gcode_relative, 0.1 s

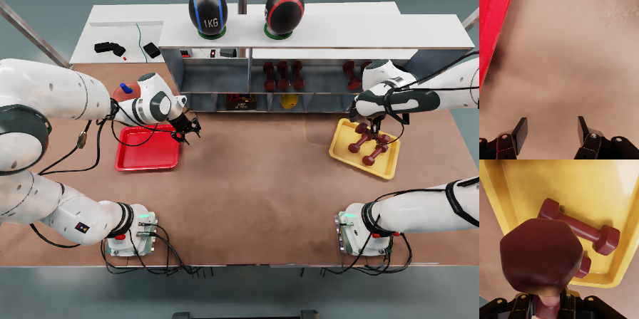R 363 -616 151, -37 -43 -82, 88 -45 -16, 27. L 375 259 101, -21 -27 -94, 54 -83 12, 63. Camera -46 20 935, 35 1 -94, 0 -100 -1

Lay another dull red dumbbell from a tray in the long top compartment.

T1 G91 G1 X15.9 Y5.8 Z8.6 A0.6 B-1.1 C7.7 S0.0
